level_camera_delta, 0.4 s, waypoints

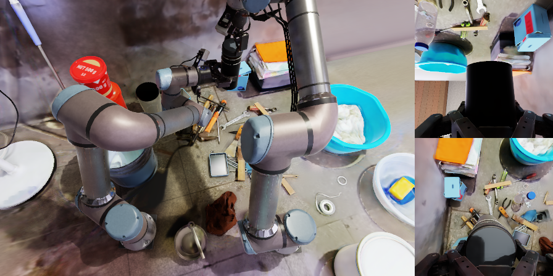R 107 590 739, 0 100 0, 41 0 -91, 83. L 115 709 741, 89 23 40, -41 0 91, 78. Camera 1061, 2 86 50, 100 -2 0

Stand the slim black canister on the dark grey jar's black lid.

R584513436500500500460 L500500500500500500459
